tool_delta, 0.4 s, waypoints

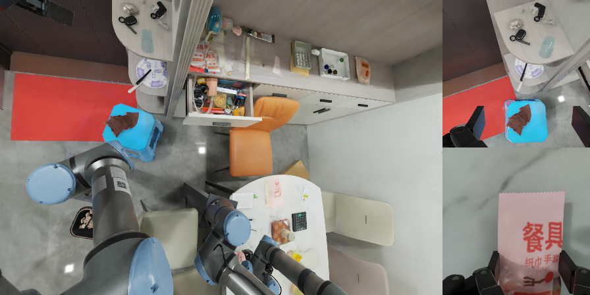R 525 1036 -575, 5 100 0, -3 0 -100, 60. L -224 440 322, 15 87 47, 95 0 -31, 88. Camera 1086, 34 94 9, 94 -34 0

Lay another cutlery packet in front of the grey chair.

R498500528500500500480
